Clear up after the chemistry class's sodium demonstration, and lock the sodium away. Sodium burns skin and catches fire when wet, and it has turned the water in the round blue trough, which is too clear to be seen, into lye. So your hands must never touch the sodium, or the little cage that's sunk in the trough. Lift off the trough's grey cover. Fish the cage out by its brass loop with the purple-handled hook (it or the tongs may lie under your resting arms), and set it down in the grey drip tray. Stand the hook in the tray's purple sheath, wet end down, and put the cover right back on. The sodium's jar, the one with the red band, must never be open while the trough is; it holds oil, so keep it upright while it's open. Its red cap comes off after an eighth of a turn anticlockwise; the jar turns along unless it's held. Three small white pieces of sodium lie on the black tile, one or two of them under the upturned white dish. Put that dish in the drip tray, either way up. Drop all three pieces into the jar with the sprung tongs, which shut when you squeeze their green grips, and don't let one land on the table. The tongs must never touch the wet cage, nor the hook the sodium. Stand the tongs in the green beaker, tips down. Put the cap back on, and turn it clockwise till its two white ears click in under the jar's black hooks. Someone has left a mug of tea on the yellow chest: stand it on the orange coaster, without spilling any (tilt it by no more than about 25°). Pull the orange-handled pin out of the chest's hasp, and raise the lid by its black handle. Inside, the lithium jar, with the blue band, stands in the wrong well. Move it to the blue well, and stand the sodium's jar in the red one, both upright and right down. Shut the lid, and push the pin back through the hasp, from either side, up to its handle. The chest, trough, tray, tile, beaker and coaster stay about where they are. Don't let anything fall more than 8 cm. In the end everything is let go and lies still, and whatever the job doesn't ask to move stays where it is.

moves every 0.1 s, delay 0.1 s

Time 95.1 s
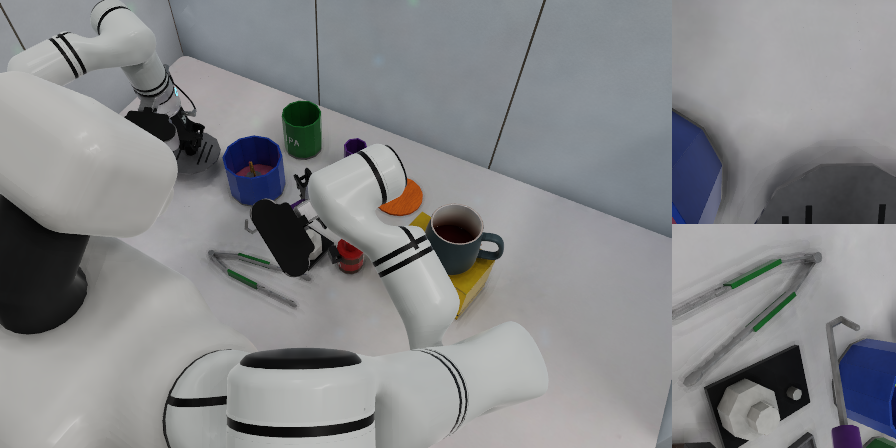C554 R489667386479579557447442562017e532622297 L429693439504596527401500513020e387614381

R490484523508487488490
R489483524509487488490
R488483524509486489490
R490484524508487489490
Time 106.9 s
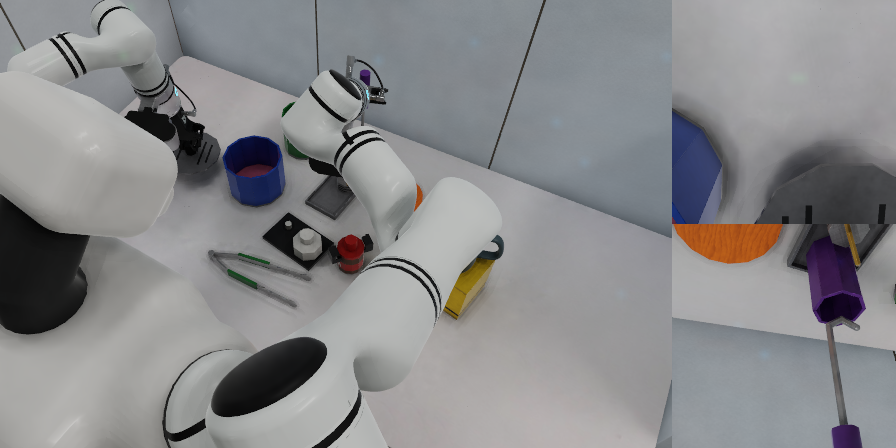C554 R512653434518559579403500522017e523605321 L429693439504596527401500513020e387614381

R502497501
R502498501
hold
hold
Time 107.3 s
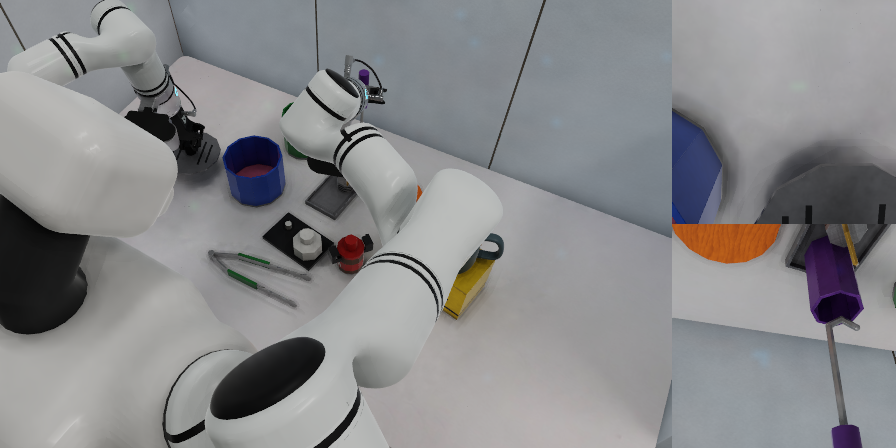C554 R512653434518559579403500522017e523603322 L429693439504596527401500513020e387614381

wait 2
R501504500
R501509500
R500513500
R498513500
R499516499500499502490e503499499
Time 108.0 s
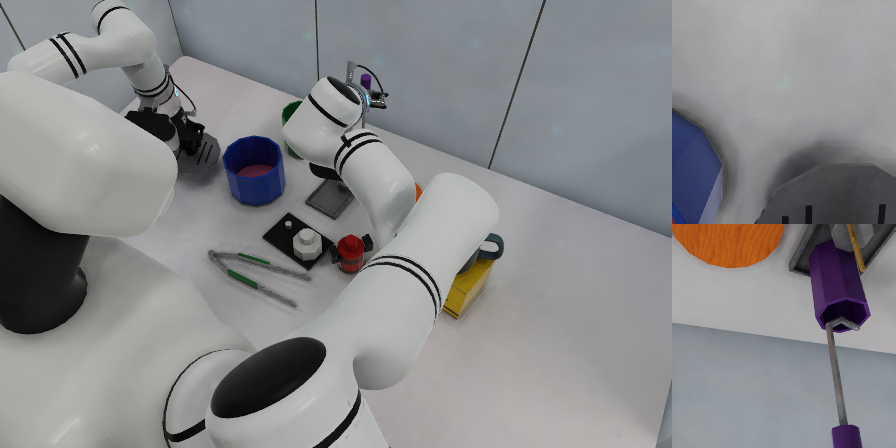C554 R513656434518559579403500523017e523604322 L429693439504596527401500513020e387614381

R501519499501499503490e505499498
R506520499501500503490
R505521499501500503490
R501515498
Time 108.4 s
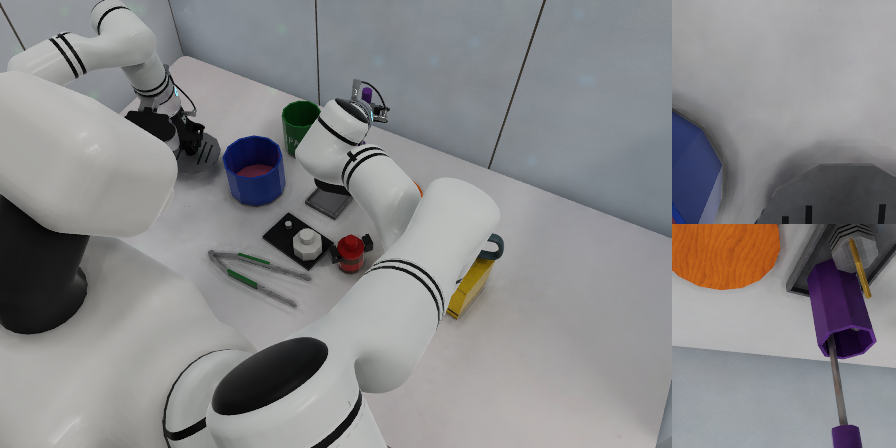C554 R514664434515559580403496522017e524605320 L429693439504596527401500513020e387614381

R500512499500500503490
R501512500501500504490e502499499
R502514498500500504490e503499499
R502507499
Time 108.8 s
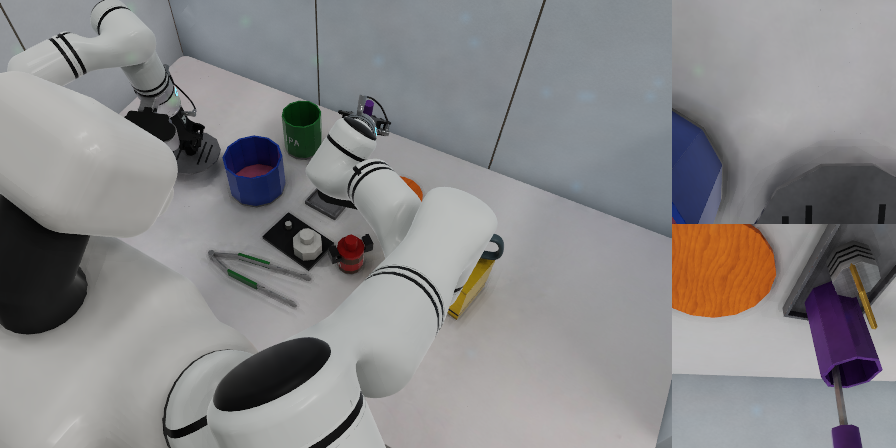C554 R514670434513559580403491522017e524607319 L429693439504596527401500513020e387614381

R502505500501500502490
R502506500
R502507499500500502490
R500506499
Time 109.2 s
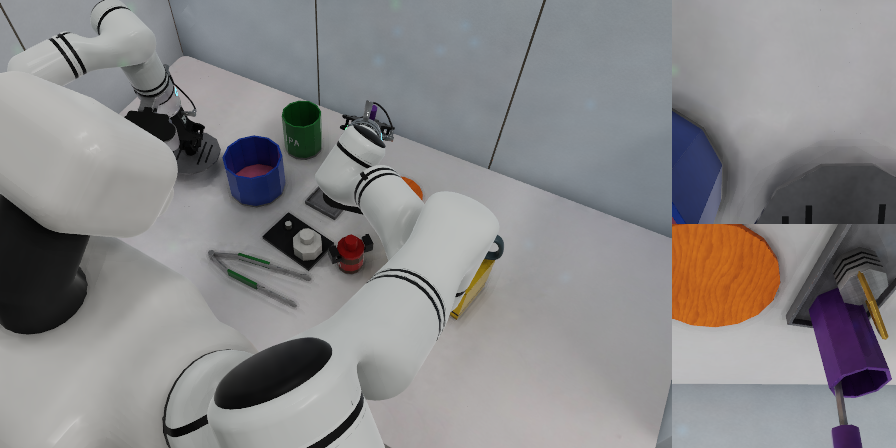C554 R516672434511558580403488522017e525608319 L429693439504596527401500513020e387614381

R500507499500500502490
R500507499500500503490e502498501
R500505499e502496501
hold
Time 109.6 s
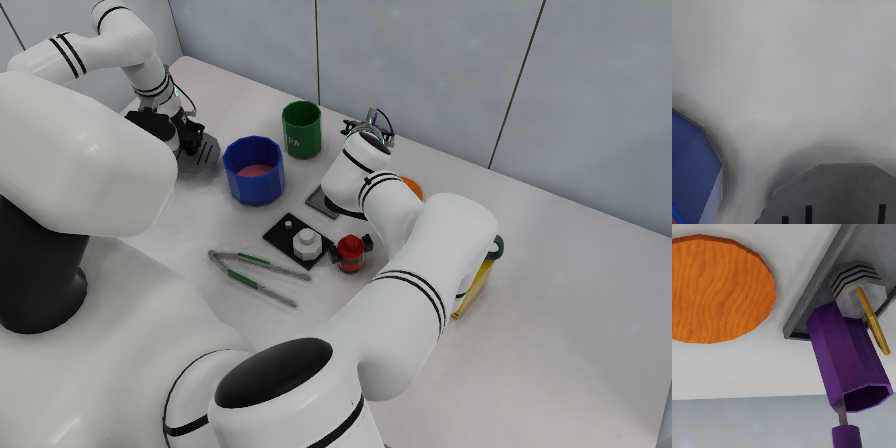C554 R516675433509559580404485522017e525608318 L429693439504596527401500513020e387614381

hold
R500500500500500500520
R500500500500500500520
R500500500500500500516
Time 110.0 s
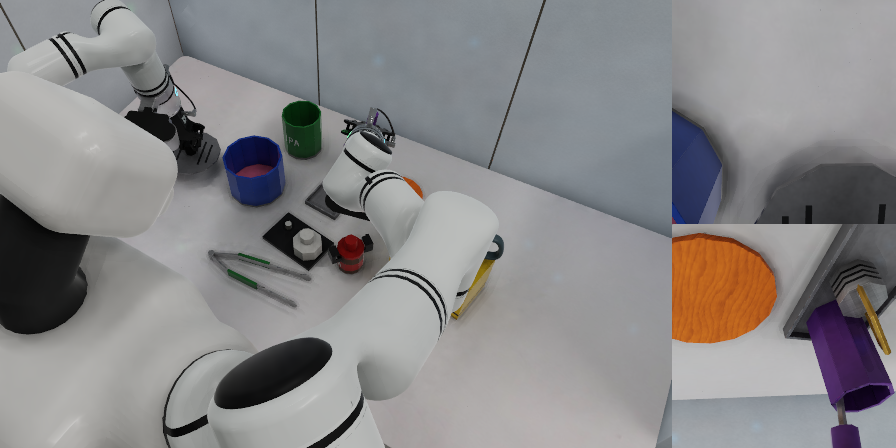C554 R516675433509559581404484522026e525608318 L429693439504596527401500513020e387614381

hold
hold
hold
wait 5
R500490495500502503522 L499483495500506500490
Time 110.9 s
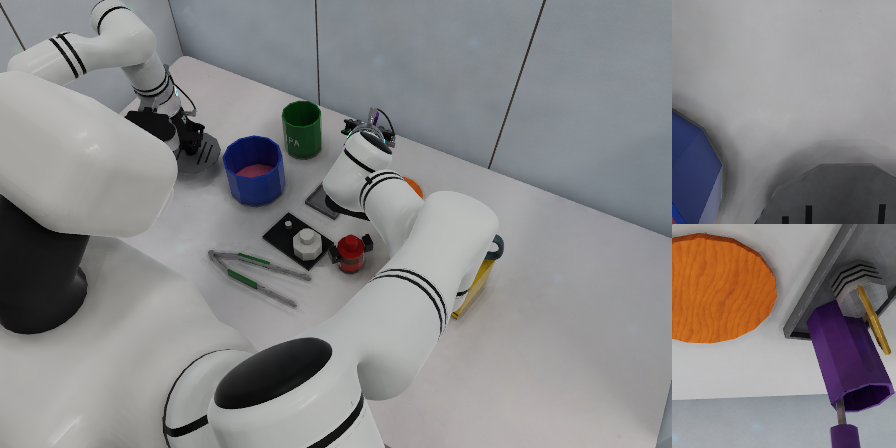C554 R516675433509559581404484522035e526608318 L429693439504596527401500513020e387614381

R499480490500505507522 L499466491500512500490
R502488485499507510513 L499461494501513500490
R503501482498508511500 L501464497501512501490
R502505483498507509500 L503471498500510501490
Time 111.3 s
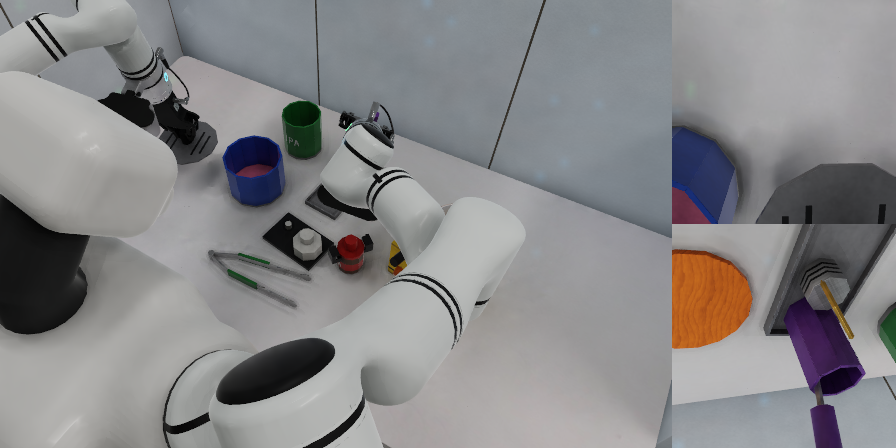C554 R515670429508560580408474529057e530607315 L430681436508596526405500530020e383611383

R500504485499506509500 L517485496501510500490
R501504485499507510500 L529498493501511500490
R502504484499507510500 L536503490500512500490
R501504484499507510500 L536503491500512500490
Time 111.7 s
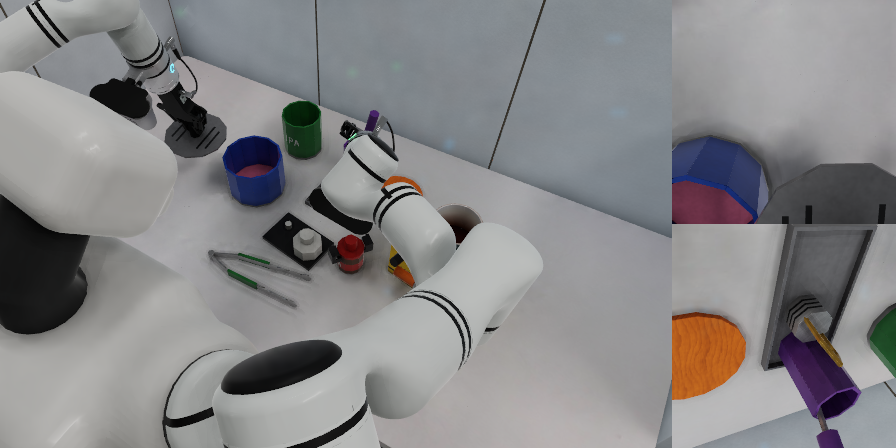C554 R514671423506563578416461538057e533610311 L438676433511596525410499544020e386608385

R501504484498507510500 L537503491500512499490
R500504484498507510500 L537503490500511499490
R501502490499505506500 L523502493500506500490
R500504489499505507500 L523502494500507500490
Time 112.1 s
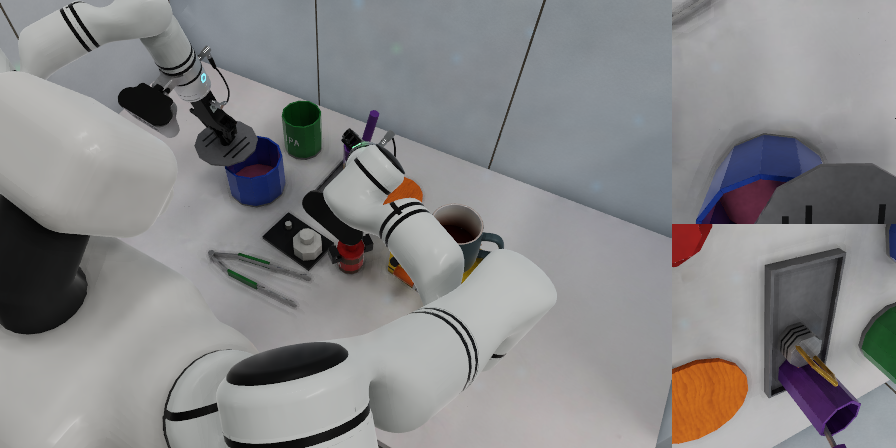C554 R514672417505565576426451546057e535613306 L451677430515596523419499558020e394608386

R499503485499507510500 L529503493500510500490
R500504484499507510500 L531502491500509499490
R500505482499508512500 L517501495500505499490
R499506478498509514500 L504500499
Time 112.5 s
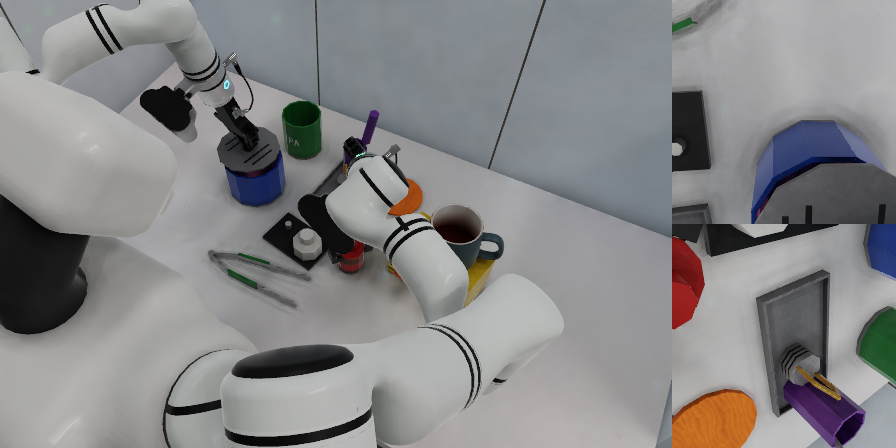C554 R513673411502566575438442553057e535616301 L461678427518596521426499567020e400607386

R499506475497510515500
R500505475498511516500
R500506476498511516500
R500507475498510515500
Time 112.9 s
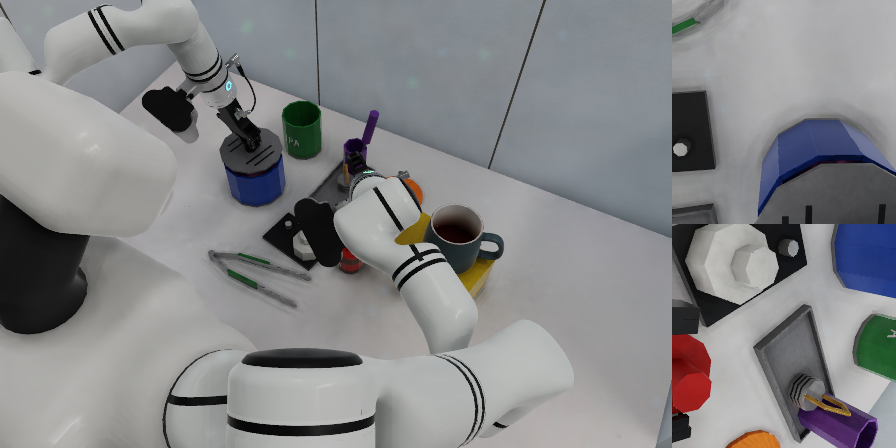C554 R512675402498568573461432562057e536621292 L462679427518596521426499568020e401607386

R500505475498510515500
R500505475498511516500
R500504476498511516500
R500504475497510516500
